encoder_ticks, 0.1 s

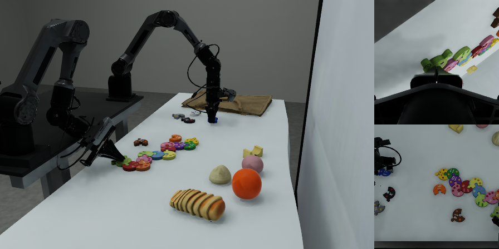R joints 77 134 -14 54 -66 69, 186 -120 23, 76 22 -61, 21 80 56, 0. L joints 7 129 -73 1 39 -1, 381 347 19, 0 0 -100, -12 99 0, 59. Camera 627 -930 459, -25 91 -34, 96 27 0
2928,3569,1888,2657,1297,2836,0,2127,3517,1215,2056,2490,2042,59

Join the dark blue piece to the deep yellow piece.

2926,3559,1884,2658,1326,2823,0,2105,3471,1220,2058,2538,2093,18
